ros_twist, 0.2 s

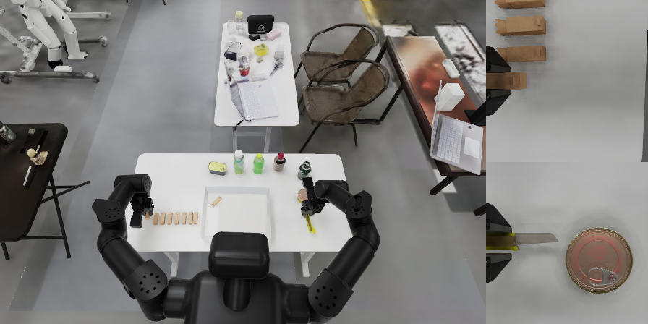R 462 -325 51, 3 -2 -100, 19 -98 2, 23. L 433 481 49, -1 5 -100, -6 100 5, 17. Camera -91 -18 1378, 54 2 -84, 4 -100 0

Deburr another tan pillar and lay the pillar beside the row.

right_twist: {linear: {x: -0.002, y: 0.000, z: -0.018}, angular: {x: 0.00, y: 0.00, z: 0.00}}
right_gripper: {position: 0.000}
left_twist: {linear: {x: -0.002, y: 0.004, z: -0.011}, angular: {x: 0.00, y: 0.00, z: 0.00}}
left_gripper: {position: 0.000}
